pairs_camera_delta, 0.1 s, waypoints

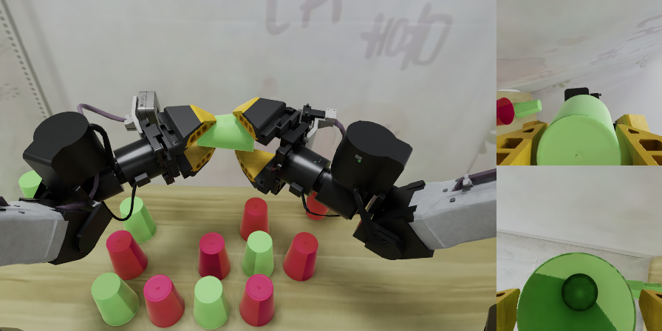R -8 -48 463, -80 -50 34, -1 58 82, 82. L -59 -51 464, 85 -42 30, 4 -52 -86, 46. Camera 544, 2 -71 -71

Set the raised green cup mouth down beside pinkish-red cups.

R: position x=+19 y=+3 z=+4 rotation rx=-0.2 ry=-0.3 rz=+0.0 | L: position x=-20 y=+4 z=-6 rotation rx=+0.2 ry=-0.2 rz=+0.4 grip=-10
